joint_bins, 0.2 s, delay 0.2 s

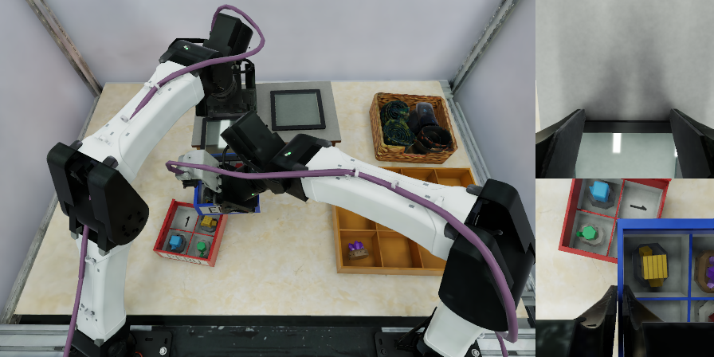R joints 51 107 88 -32 -27 -34, 255 99 144, -2 72 -69, 100 5 3, 4. L joints -26 128 128 -57 -19 -25, 492 100 172, 61 5 -79, 6 -100 -1, 80. Camera -5 -5 709, 50 2 -87, 0 -100 -2

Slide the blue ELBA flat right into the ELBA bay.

128 128 128 127 128 128 0 128 128 128 128 128 128 235
